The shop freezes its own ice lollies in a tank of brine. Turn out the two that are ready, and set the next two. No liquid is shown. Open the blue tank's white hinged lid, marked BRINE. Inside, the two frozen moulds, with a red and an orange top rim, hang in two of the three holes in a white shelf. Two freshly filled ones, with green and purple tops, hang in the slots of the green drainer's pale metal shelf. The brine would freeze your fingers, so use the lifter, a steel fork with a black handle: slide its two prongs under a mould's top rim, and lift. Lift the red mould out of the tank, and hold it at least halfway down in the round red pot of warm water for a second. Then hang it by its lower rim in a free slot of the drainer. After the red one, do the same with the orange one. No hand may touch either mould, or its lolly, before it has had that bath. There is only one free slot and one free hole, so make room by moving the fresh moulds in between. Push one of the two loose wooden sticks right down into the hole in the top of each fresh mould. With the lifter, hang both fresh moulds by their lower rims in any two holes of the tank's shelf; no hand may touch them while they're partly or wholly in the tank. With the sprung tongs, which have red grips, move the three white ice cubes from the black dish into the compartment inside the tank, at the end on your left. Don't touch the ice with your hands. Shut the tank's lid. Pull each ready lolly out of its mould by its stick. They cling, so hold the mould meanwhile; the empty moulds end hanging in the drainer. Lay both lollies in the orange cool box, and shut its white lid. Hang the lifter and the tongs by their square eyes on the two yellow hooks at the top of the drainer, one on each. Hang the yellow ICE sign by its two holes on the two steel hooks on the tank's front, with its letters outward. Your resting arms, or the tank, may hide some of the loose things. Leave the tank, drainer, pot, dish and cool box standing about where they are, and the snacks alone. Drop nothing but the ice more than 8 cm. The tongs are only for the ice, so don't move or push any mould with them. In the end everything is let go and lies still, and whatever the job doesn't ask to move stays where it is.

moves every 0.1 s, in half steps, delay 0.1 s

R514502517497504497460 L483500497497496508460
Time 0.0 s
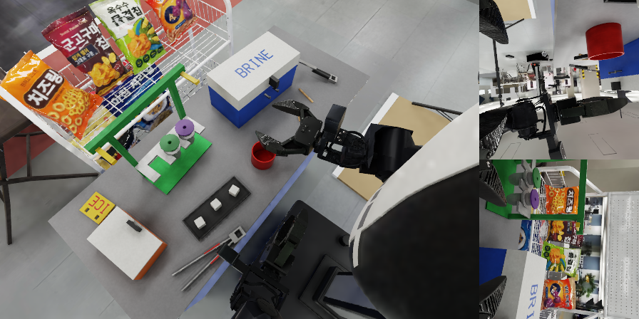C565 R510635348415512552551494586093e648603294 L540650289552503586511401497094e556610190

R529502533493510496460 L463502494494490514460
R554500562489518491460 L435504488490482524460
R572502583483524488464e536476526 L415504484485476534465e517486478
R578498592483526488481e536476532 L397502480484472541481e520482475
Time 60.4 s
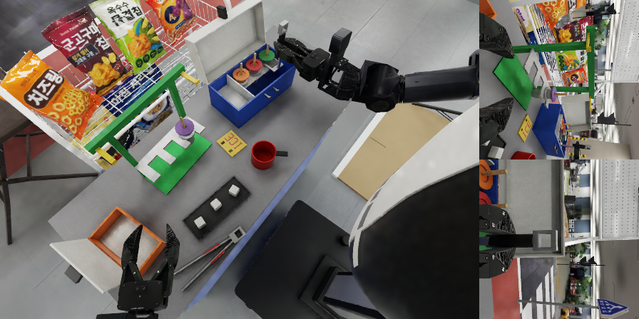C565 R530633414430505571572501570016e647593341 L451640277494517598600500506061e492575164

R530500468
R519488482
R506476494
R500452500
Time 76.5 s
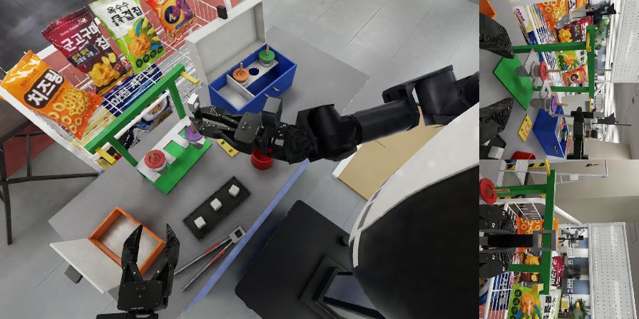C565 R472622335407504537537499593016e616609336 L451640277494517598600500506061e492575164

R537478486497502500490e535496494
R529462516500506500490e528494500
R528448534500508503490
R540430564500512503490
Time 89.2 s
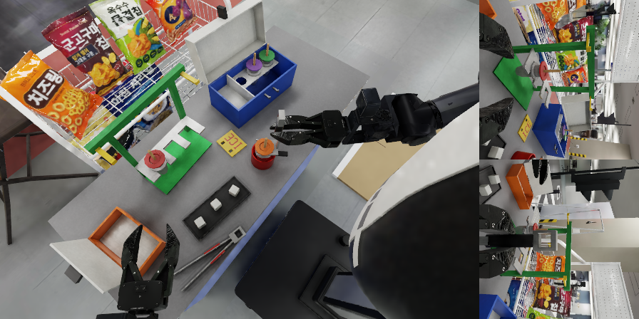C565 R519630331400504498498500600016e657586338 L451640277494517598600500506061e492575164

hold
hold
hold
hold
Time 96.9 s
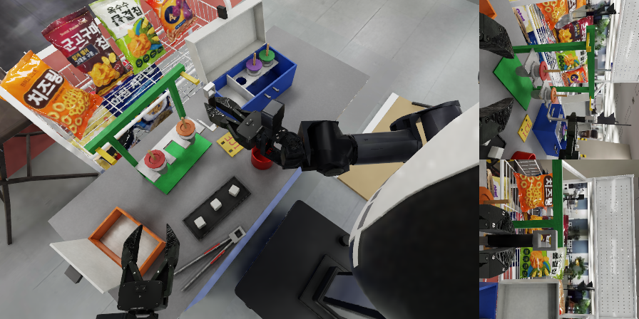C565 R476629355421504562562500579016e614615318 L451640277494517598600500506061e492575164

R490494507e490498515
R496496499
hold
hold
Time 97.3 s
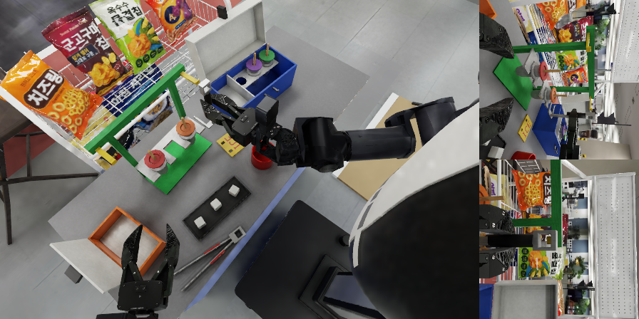C565 R474628356421503562562500579016e612615320 L451640277494517598600500506061e492575164

hold
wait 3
R490500507
R480500514
R474498519
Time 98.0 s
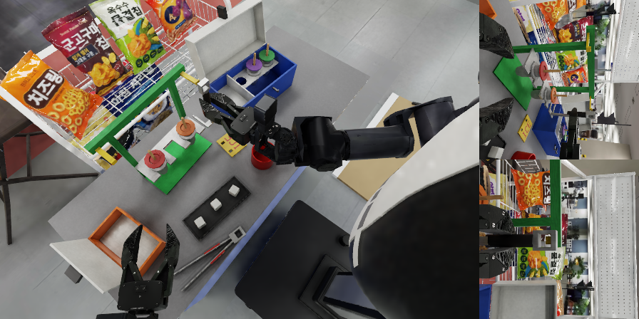C565 R473628357421503562562500579016e610615321 L451640277494517598600500506061e492575164

R473498521e473494526
R474500522500504500490e467496524
R474498519503508500490
R480508511500508500490
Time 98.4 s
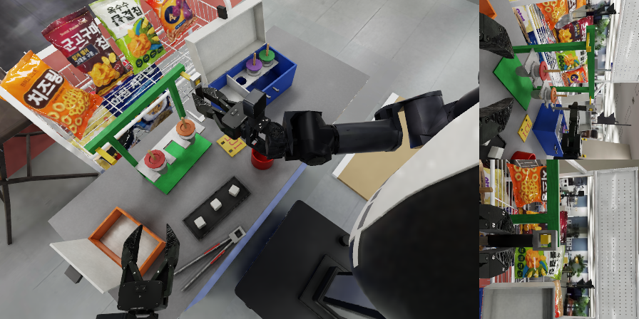C565 R468628362424503564564500577016e604614323 L451640277494517598600500506061e492575164

R489514505500508500490
R496512504e486496511
R496504499e493496515
hold
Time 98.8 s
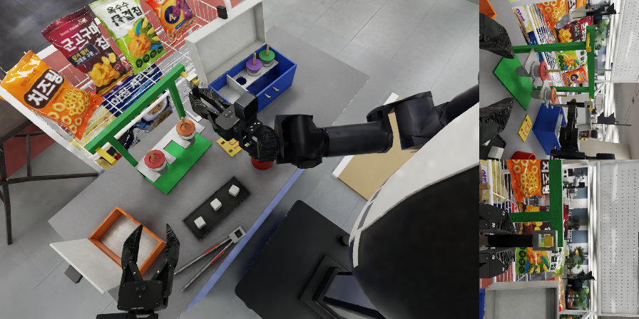C565 R466630363426503567567500574016e600614323 L451640277494517598600500506061e492575164

hold
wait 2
R500500500500500500527
R500500500500500500527
R500500500500500500523
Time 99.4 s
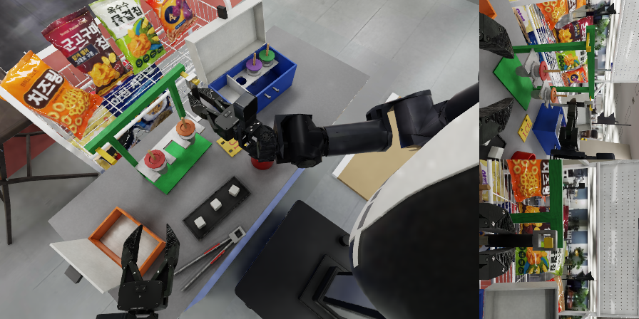C565 R466630362426503567567500574032e600614324 L451640277494517598600500506061e492575164

R500500500500500500510
hold
hold
hold
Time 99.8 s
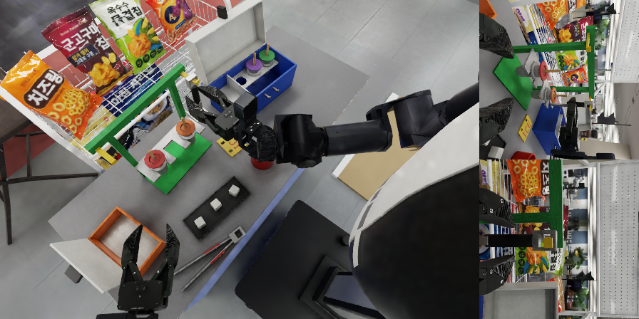C565 R466630362426503567567500574041e601614324 L451640277494517598600500506061e492575164

hold
R517500486
R533498471
R546504455499498499500
R552502450e551498506
R542506460497492491540e549492522
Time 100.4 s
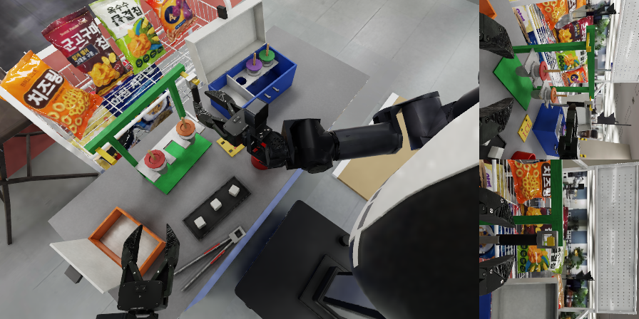C565 R475629356426503567567499574041e608614325 L451640277494517598600500506061e491575163

R526508469495484486540
R519510482490476476540 L513506496484506507500
R517516486488468467525 L526512492469514514500
R516506493491466467513 L534510489462520518500
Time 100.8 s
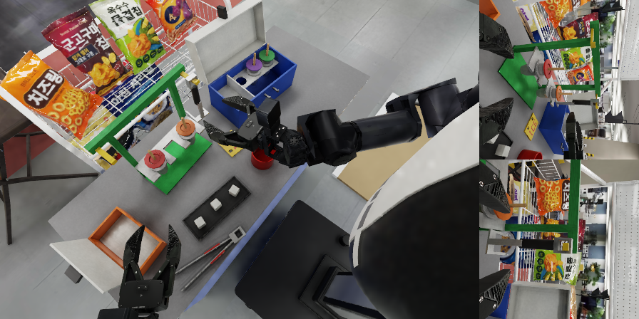C565 R479635351418523553553494585088e616610334 L453642276497528596600505501061e489568162

R513504493492464466506 L536510491460522519500
R513506493491464464500 L537508492459524521500
R511504497491466464500 L537506492457522522500
R510504496491466464500 L537502495460522522500
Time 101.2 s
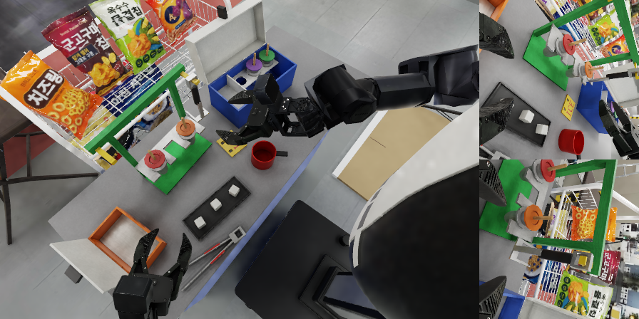C565 R482639348417547530529491595094e619602347 L460646273505554584598515485061e485555161

R510504499491464464500 L538502496460524522500
R510508502492466466500 L535502496459524521500
R510514507495468463500 L535500499459524521500
R511518503498466460500 L537500503461524521500
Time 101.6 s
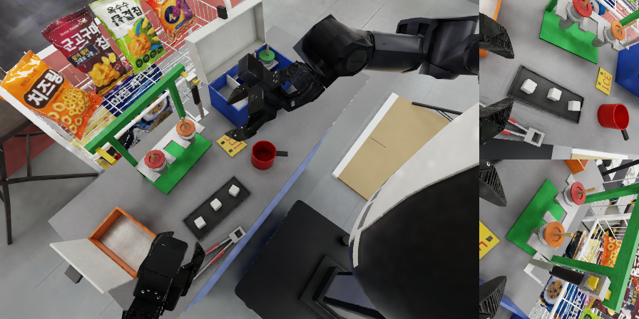C565 R486643346429570504500494600094e610593359 L468650269507580559591520462061e483550162

R507518502502466459500 L540498506463524522500
R506522500508468459500 L538500508463522522500
R504526501513470459500 L542502512463522519500
R506530500518470458500 L545504509462524518500
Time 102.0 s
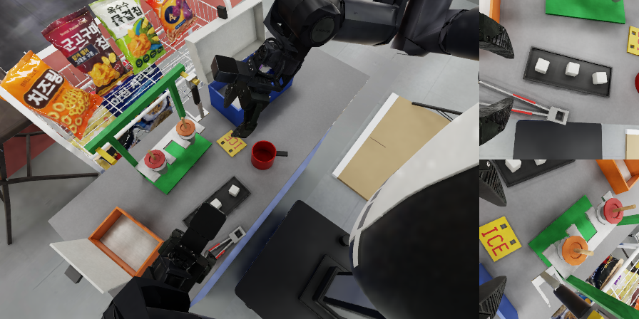C565 R489649345458590491472496596094e587581365 L476653266499597525579516441061e480568173

R506530500519470459500e387414504 L545506506460526519500
R508530503522470459500e387404493 L540510501459526521500
R510530513523470458500 L533514496457526522500e441498663
R508530511522470459500 L520520495466522519500e461494635
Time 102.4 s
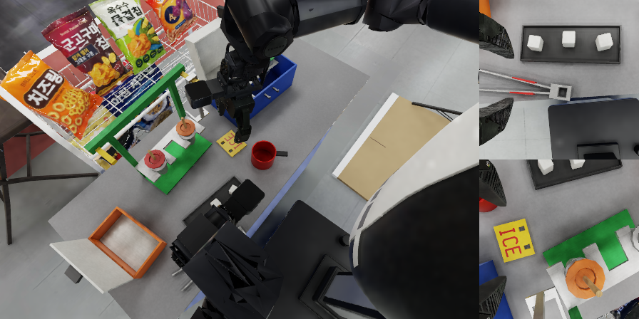C565 R490656343488599497449496586094e565566362 L485655264490599497567505426061e472576194

R508530514523470461500 L507530496479516515500
R510536516520478469500 L496536493487508510500
R508540517516484479500 L496544493493504504500
R512546516509492486500 L500528492
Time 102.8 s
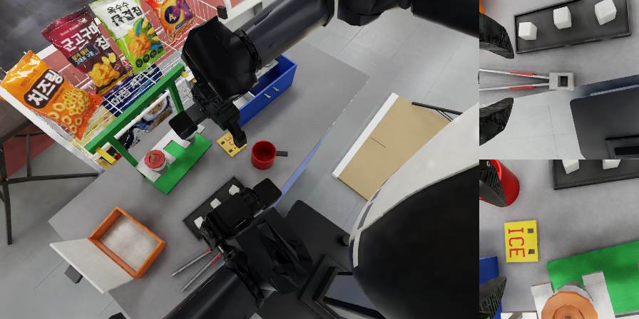C565 R492663344510599509435499576094e548557352 L485662264482598488561502421061e469577209

R510546510504496493500 L503508494
R508530506 Le496494507
R507512499 Le496494507
R501502496
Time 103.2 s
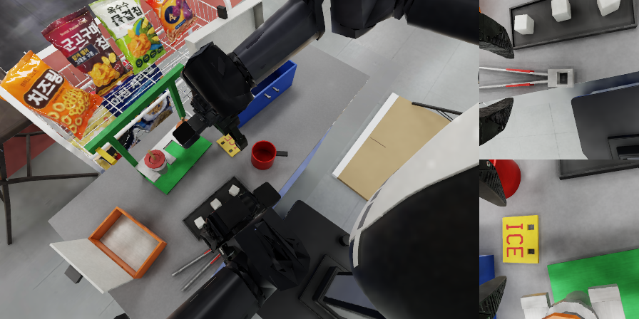C565 R493668346512599512433499575094e546559348 L485663263482598487561501421061e470578209

R501502496
R501502496
R501502496
R501502496
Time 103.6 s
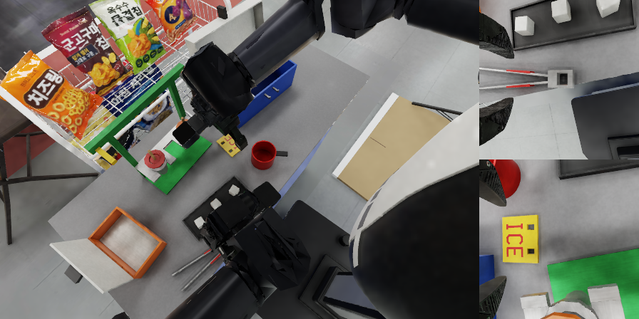C565 R493668346512599512433500574094e546559348 L485663263482598487561501421061e469578209

hold
hold
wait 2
R501512501 L497516500500500500481
R503524503 L496528499500500500481
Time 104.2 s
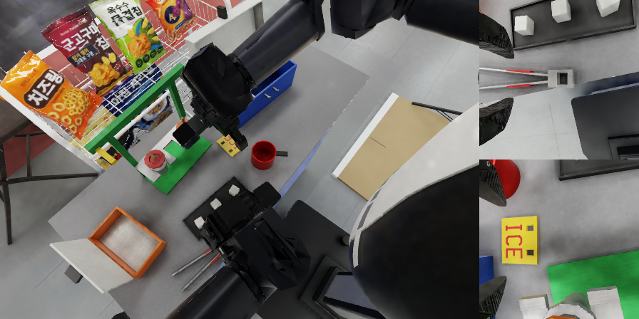C565 R493669346512599511433500574094e546560348 L485664264482598488561502421057e470579209

R506528503 L497532491497500500486
R506518503 L499520493497500500494
R503512503 L500516494
R501512504 L499516496
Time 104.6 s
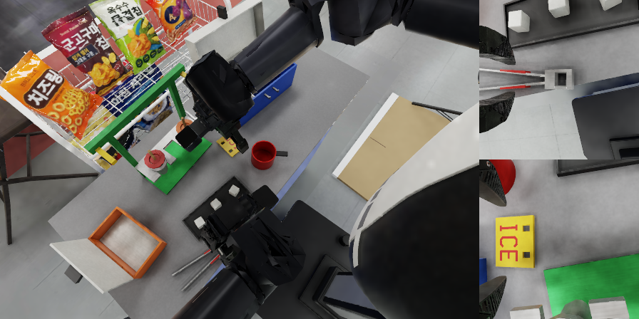C565 R494673346513599511433500575094e546562347 L484669263481597487560501420043e471581207

R501514504 L497518494
R501514504 L497518494
R501514504 L497518494
R501514504 L499516493
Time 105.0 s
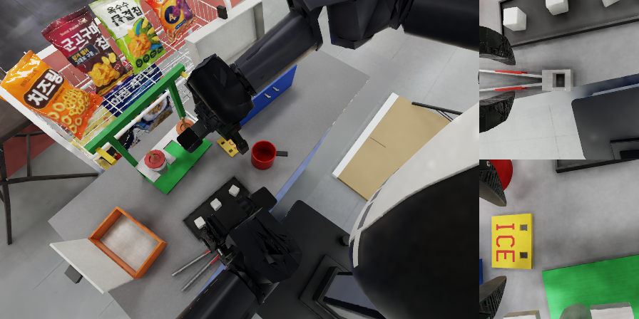C565 R494676346513599511433500575094e546564346 L484672263481597487560501420043e472583206

R503510503 L497512494
R501504501500498500460 L499506496499498499482
R500500503500500500460 L499502496499498499482
R500500503501500499460e504510501 L500502497500500500486
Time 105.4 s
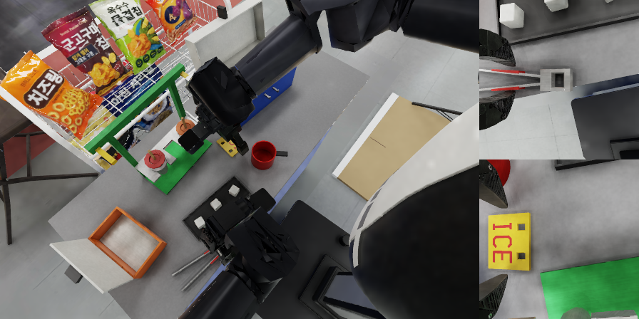C565 R494677346513599511433500574077e546565346 L483673263482597487561500421030e473583206

R500500503501500499460e504510501 L501502496500500500494
R504502496497500500460 L501502496
R500498503500500500460 L501502496
L501502496
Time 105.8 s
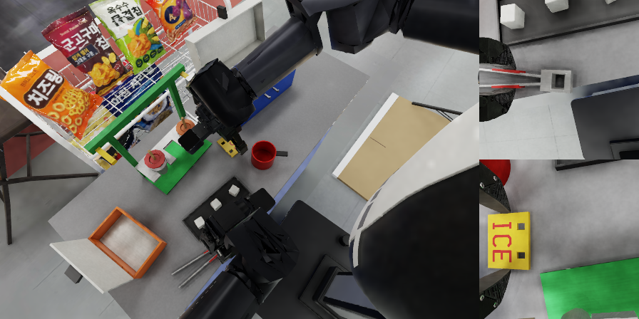C565 R494677346513599511433501574078e547566346 L483673263482597487561501421027e473583206

L501502496
hold
hold
hold
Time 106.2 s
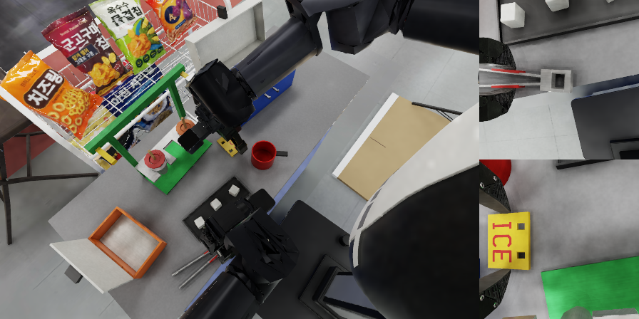C565 R494677347513599511433500574078e547566346 L483673263482597487561501421027e473583205

hold
hold
R501476499 L500478500
R501452499 L500456500
R497426500 L490444513507498502500
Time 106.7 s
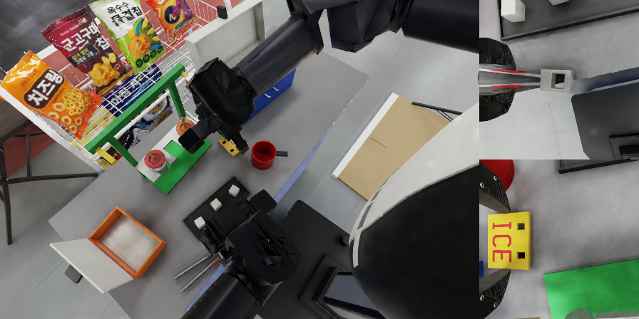C565 R495673346514598511433501574078e547563348 L485670261483597485561498421026e472582205

R499414499 L488444514510496502500
R507430490499500504490 L488456517520486500500
R516450482497500506490 L484466524531480498500
R537474472493502507490 L490468521538472494500
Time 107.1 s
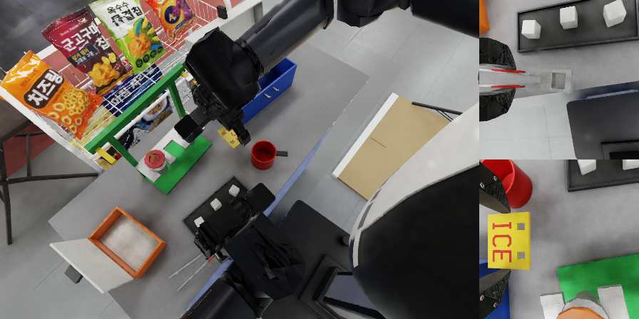C565 R498660345512599510434500575078e552558355 L483661264485599497568508427026e473580198

R546486464491504511490 L490464521545468492500
R558496471488510514490 L491464520547466491500e582532387
R555498480486512520490e591532557 L490464515545464492500
R555494514483522531490 L490466515547464491500
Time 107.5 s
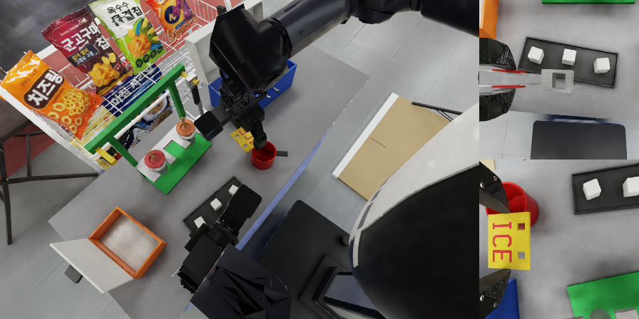C565 R508658341502600503439498579078e569563365 L481654269487596527583525449026e488585178

R559494526478530538490 L489464511547464491500
R566496536477534539490 L483464511548460489500e661538422
R563494534478532541490e705478533 L482464507548460489500e681538442
R559496538484534541490e694458510 L480470500544460491500
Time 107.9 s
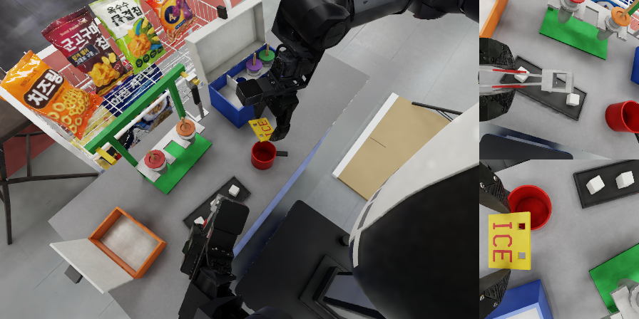C565 R520656349472595491461497592078e604566374 L479646275484582555593532480026e515592164

R556500535488534539490 L482470504543462492500
R545504529494536540490 L482468507544462491500
R535506530499538540490 L480470505544462491500
R527512522502538537490 L479472504543464492500
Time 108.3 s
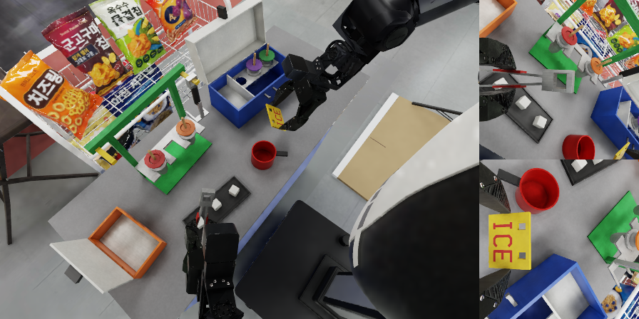C565 R526655358441581500489492599078e634559372 L476638278472561574595526514026e547595164

R524518522505540534490 L482472507544464491500
R520516517506540535490 L480472508544464491500
R519518523508540534490 L481472510544464491500e559488524
R518522522505540534490 L486476508537470492500e531488509
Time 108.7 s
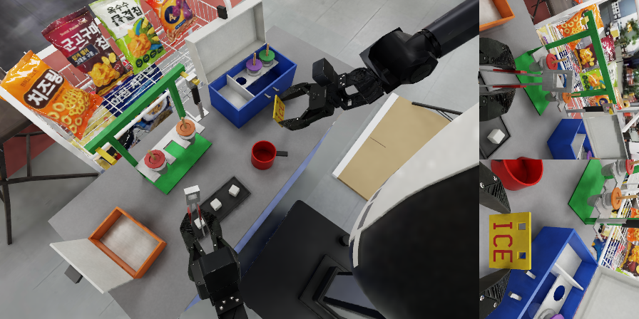C565 R528656365424560525522487597078e641562368 L472630281454536581589511545026e567595172

R517520523506540535490 L494482508531476492500
R519522526508540534490 L493494507524482496500
R517522526508540534490 L494510506517488497500e489502494
R514520529508540534490 L494526503507494499500e465504475
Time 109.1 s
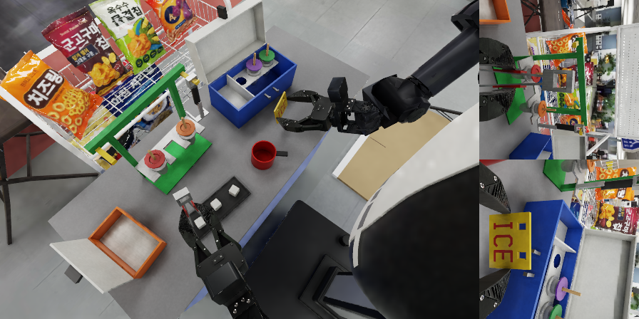C565 R530657370422535552552491585078e638578362 L471629282444523580582498558026e571594174

R512518530508540534490 L500536506
R501512533507530524490e477574444 L496520504
R492510532505520514490e482550459 L494504503e465500475
R484502541503512509490 L493494501e454496464
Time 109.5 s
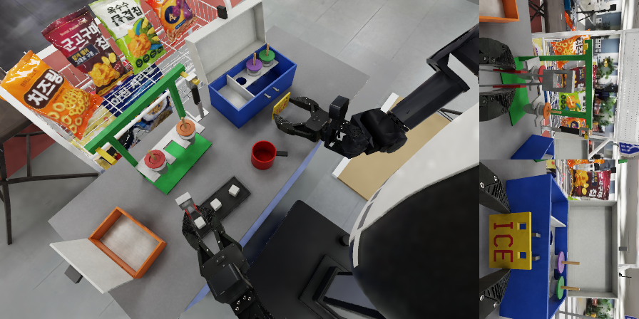C565 R530659376430518569570500571078e633593353 L471634282444523580581497558026e567594171

R475502535 L499496504
R483496525 L497496503
R491494508 L494494503e489500494
L494496500e485500490
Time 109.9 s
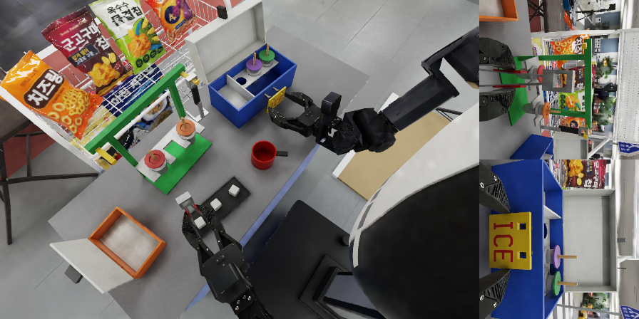C565 R527659381431517570572500570078e630595351 L471634283444523580582498558026e563593168

hold
hold
hold
hold
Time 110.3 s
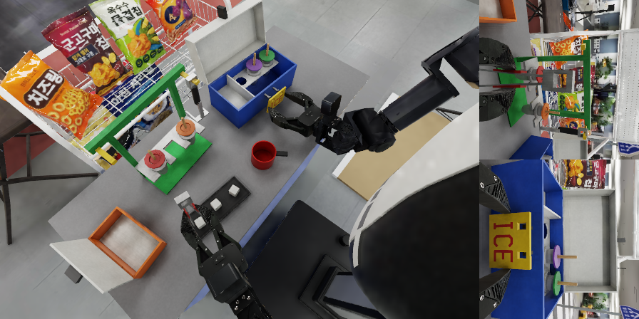C565 R527659381431517570572500570078e630595351 L471634283445523580582498557026e561593167

hold
hold
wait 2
R496502504
R493504507
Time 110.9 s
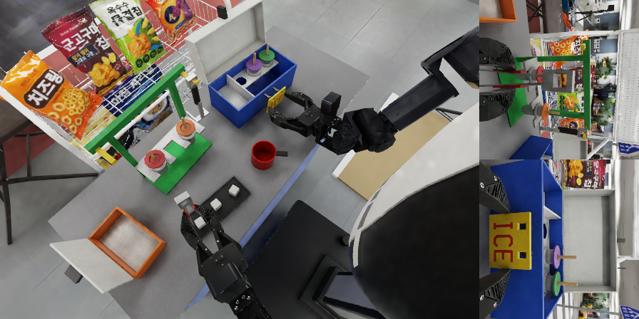C565 R527659381431517571572501570078e630595351 L471634283444522580582498557026e561593167

R490504510
R489502511
R491498508
R497498503
